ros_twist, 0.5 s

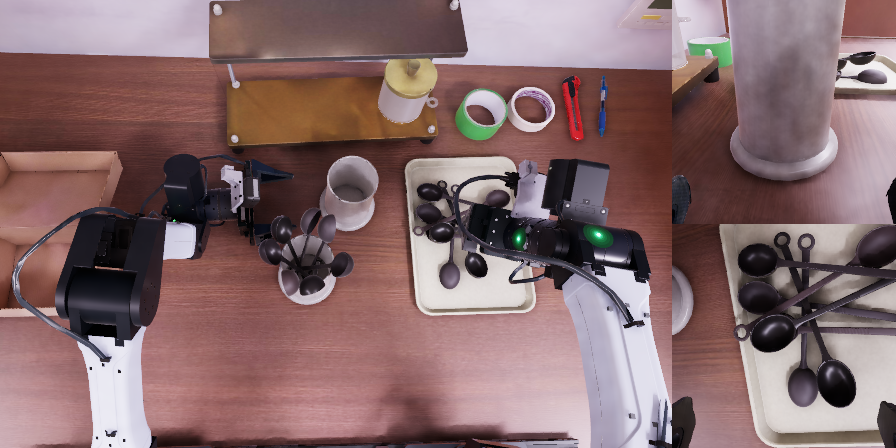R 350 -273 170, 36 14 -92, -14 -97 -20, 90. L 439 43 49, 9 -99 -6, -100 -9 2, 93. Camera 150 2 864, 29 -5 -96, -1 -100 5

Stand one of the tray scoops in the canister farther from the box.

right_twist: {linear: {x: 0.007, y: -0.026, z: -0.002}, angular: {x: -0.24, y: -0.12, z: 0.05}}
right_gripper: {position: 0.091}
left_twist: {linear: {x: -0.001, y: 0.000, z: -0.005}, angular: {x: 0.00, y: 0.02, z: -0.01}}
left_gripper: {position: 0.094}
